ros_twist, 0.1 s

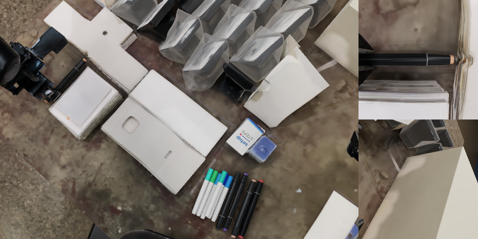R 457 -334 200, 78 20 -59, 25 -97 0, 107. L 314 440 28, -2 -16 -99, -35 -92 16, 17. Camera 189 33 1093, 16 6 -99, 34 -94 0

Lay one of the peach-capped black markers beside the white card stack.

right_twist: {linear: {x: 0.000, y: 0.000, z: 0.000}, angular: {x: 0.00, y: 0.00, z: 0.00}}
right_gripper: {position: 0.107}
left_twist: {linear: {x: 0.000, y: 0.000, z: 0.000}, angular: {x: 0.00, y: 0.00, z: 0.00}}
left_gripper: {position: 0.000}
